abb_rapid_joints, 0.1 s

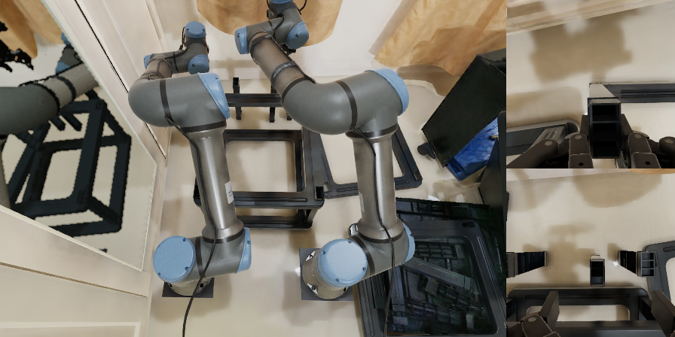R joints -68 -131 -61 -66 86 21, 809 -62 411, 21 0 -98, 0 -100 0, 82. L joints -79 -138 -69 -59 99 -72, 781 284 258, 2 17 -99, 99 -12 0, 27. Camera -145 -7 1245, 47 3 -88, 2 -100 -2
T_ROB_R: MoveAbsJ [-68.3,-131.0,-61.4,-66.2,85.8,20.6], vmax, fine, tool0;
T_ROB_R: g_MoveTo 81.8;
T_ROB_L: MoveAbsJ [-78.8,-138.0,-69.4,-59.5,99.4,-72.0], vmax, fine, tool0;
T_ROB_L: g_MoveTo 26.7;

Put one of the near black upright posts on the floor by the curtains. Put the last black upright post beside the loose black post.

T_ROB_R: MoveAbsJ [-68.3,-130.9,-61.3,-66.4,85.8,20.5], vmax, fine, tool0;
T_ROB_R: g_MoveTo 82.0;
T_ROB_L: MoveAbsJ [-78.8,-138.1,-70.0,-58.9,99.4,-72.0], vmax, fine, tool0;
T_ROB_L: g_MoveTo 0.3;
